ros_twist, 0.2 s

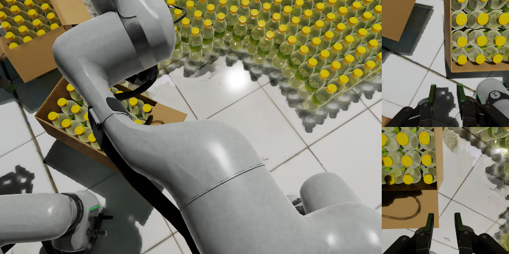R 371 86 340, -1 0 -100, 90 -44 -1, 37. L 341 488 342, -1 0 -100, -44 -90 0, 36. Camera 57 -47 925, 28 3 -96, 2 -100 -3

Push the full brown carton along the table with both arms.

finished: true
